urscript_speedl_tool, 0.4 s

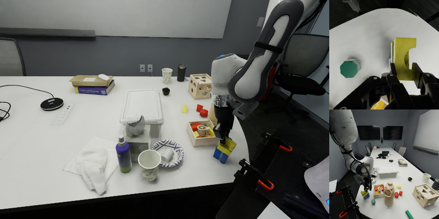R 277 486 488, 19 96 -20, -71 0 -71, 29. Camera 605, 2 57 82, 100 -4 0

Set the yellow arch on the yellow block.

speedl(in_tool([-0.010, 0.000, 0.021, 0.00, 0.00, 0.01]), a=5)
rq_move(255)
